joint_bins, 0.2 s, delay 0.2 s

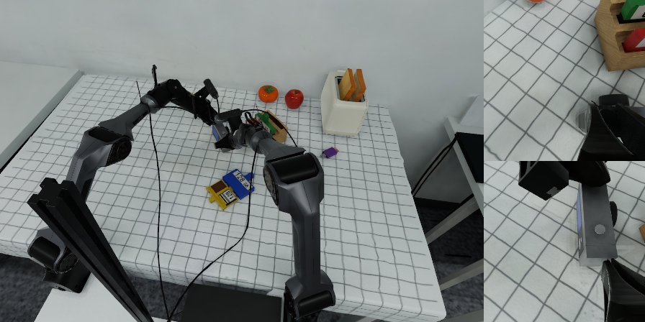R joints 26 118 -81 19 17 -19, 468 -37 70, 53 37 -77, 54 -84 -3, 0. L joints -16 143 -132 -32 53 52, 562 33 84, 36 -54 -76, -84 -55 0, 20. Camera -158 -172 766, 61 9 -78, 16 -99 1

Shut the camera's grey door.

128 125 132 130 127 126 0 128 126 132 127 123 131 0
